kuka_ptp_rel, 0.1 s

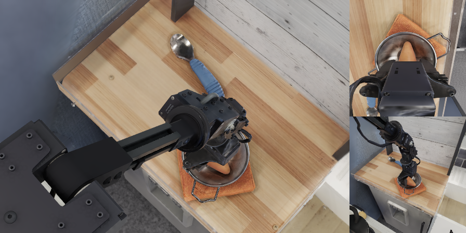R joints -2 10 38 0 41 89, 255 -4 33, 1 0 -100, -100 3 -1, 40. Camera 75 -113 763, 24 23 -94, 70 -71 0

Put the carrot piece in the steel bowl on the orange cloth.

PTP_REL {A1 0.01, A2 -2.25, A3 -1.36, A4 -0.06, A5 3.80, A6 -0.23}
GRIP(50.8)
